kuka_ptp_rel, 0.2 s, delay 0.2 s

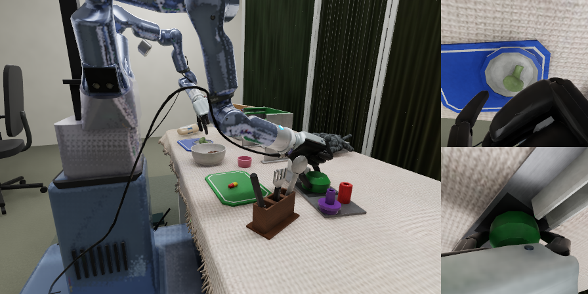R joints 55 -90 -9 -69 -44 55 -47, 501 -298 27, 21 -32 -92, 84 54 1, 67, tips -10 56 133, -10 141 140, -16 85 83, -34 84 78, -53 89 76. L joints -59 -79 26 -62 120 75 -4, 312 194 69, -18 -2 -98, 11 -99 0, 59, tips 21 56 129, 23 134 137, 23 85 77, 39 86 69, 57 92 62. Camera 102 -782 286, 27 92 -28, 96 -28 0

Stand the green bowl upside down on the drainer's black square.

R: PTP_REL {A1 -0.02, A2 -0.05, A3 -0.11, A4 0.33, A5 -0.29, A6 -0.16, A7 0.44}
R: GRIP(82.7)
L: GRIP(56.5)
